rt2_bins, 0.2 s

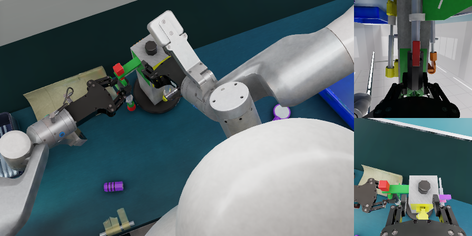R 399 -1 304, 76 23 -60, 29 -96 0, 45. L 416 85 195, 30 -92 -24, 95 31 -1, 24. Camera 86 84 1034, 25 -10 -96, -37 -93 0

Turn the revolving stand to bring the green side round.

0 128 128 128 128 128 128 88 128 128 129 128 128 128 255
